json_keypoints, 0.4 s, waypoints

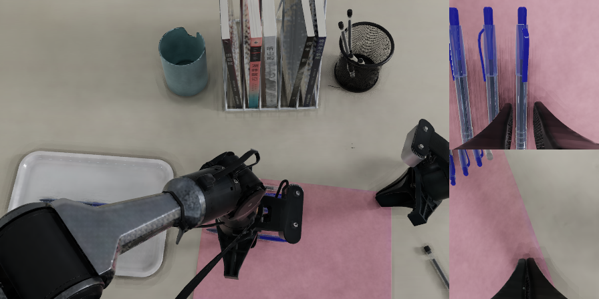R 288 -241 14, -5 69 -72, 80 -40 -44, 0. L 227 -10 17, 0 -6 -100, -99 13 -1, 17. Camera 3 -4 853, 40 2 -92, 1 -100 -2
{"right": {"points": [293.9, -323.8, 101.0, 279.9, -236.8, 18.9, 295.9, -244.9, 10.1]}, "left": {"points": [226.7, -3.2, 137.0, 208.6, -7.4, 17.0, 245.6, -12.3, 17.4]}}

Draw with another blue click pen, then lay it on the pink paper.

{"right": {"points": [293.2, -323.9, 97.9, 278.9, -238.6, 14.2, 294.9, -246.8, 5.5]}, "left": {"points": [226.4, 7.5, 153.5, 207.2, 5.3, 33.6, 243.2, -0.3, 33.5]}}
